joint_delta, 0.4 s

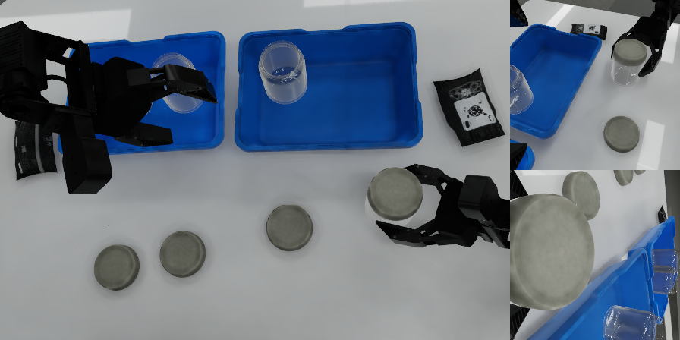R joints -1 -39 17 -52 -16 -33 62, 351 -266 41, 31 84 -45, 94 -35 0, 84. L joints -59 48 -73 -108 -21 -16 -53, 407 -15 260, 11 -60 -79, -28 75 -60, 100. Camera 148 -190 841, 30 17 -94, 3 -99 -16

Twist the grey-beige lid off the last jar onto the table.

R519485495459492521492458
